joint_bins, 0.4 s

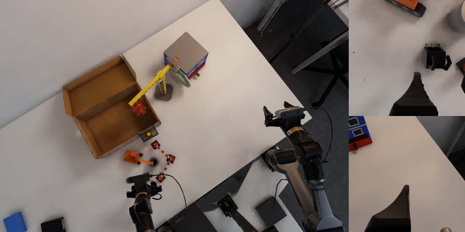R joints -22 30 -28 2 39 -3, 194 -366 217, 72 -32 -61, -37 -93 5, 77. L joints -12 74 -30 -5 34 19, 225 247 60, 25 -10 -96, -40 -92 -1, 53. Camera 270 65 1088, 13 -9 -99, -56 -83 0

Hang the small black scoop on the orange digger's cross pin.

128 128 128 128 128 128 196 125 153 135 122 95 132 128
